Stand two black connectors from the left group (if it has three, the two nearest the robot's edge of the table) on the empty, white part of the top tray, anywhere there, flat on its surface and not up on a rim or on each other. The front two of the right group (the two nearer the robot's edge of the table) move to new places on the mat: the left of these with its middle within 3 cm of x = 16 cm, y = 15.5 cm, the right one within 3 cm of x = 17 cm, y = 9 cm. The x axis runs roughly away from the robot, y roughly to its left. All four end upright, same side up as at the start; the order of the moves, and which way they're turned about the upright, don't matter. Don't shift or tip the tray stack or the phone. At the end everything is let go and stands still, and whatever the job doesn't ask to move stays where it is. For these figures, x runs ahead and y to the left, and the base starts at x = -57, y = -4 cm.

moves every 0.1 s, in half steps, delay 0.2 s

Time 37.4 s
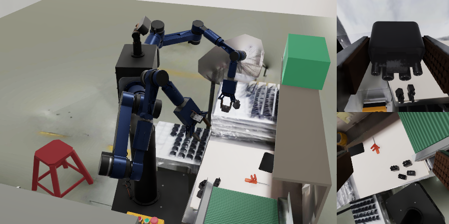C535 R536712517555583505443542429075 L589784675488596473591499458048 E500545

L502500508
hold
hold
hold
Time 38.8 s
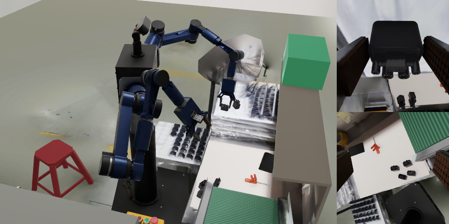C535 R537712517555583505443542429075 L590789684488596473591500459060 E500545

hold
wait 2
L502488504
L502476506
L504474508
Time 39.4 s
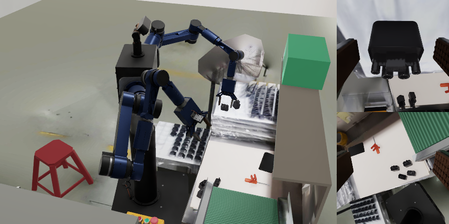C535 R537712517555583505443542429075 L590789684488596473591500459070 E500545

L504474508
L504474508
L504474508
L502480506
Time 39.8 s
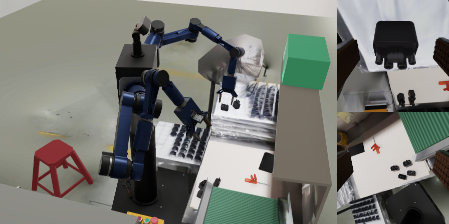C535 R537712517555583505443542429075 L590784686488596473591500459070 E500545

L502492502
hold
hold
hold
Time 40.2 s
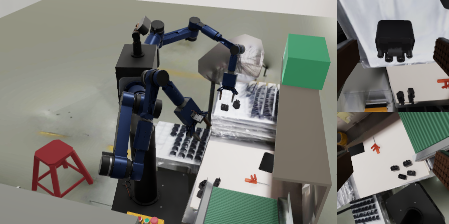C535 R537712517555583505443542429075 L591780686488596473591500459070 E500545

L512470531
L525412587
L527400595
L519450549
L507490510
hold
